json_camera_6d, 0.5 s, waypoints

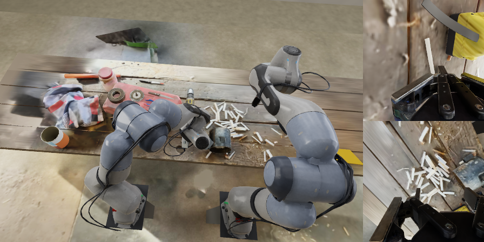R 402 -107 1033, -3 46 89, -62 69 -38, 79. L 104 62 1303, 0 -14 99, 0 -99 -14, 0. Camera 1200, 2 -46 -89
{"right": {"position": [0.402, -0.107, 1.033], "rotation": [0.784, 0.561, -0.266, -0.621, 0.687, -0.379], "gripper": 0.079}, "left": {"position": [0.104, 0.062, 1.303], "rotation": [-1.000, -0.005, 0.001, 0.004, -0.991, -0.137], "gripper": 0.000}}

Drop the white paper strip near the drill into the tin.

{"right": {"position": [0.402, -0.107, 1.033], "rotation": [0.784, 0.561, -0.266, -0.621, 0.687, -0.379], "gripper": 0.078}, "left": {"position": [0.075, 0.129, 1.273], "rotation": [-1.000, -0.005, -0.022, 0.008, -0.993, -0.117], "gripper": 0.000}}
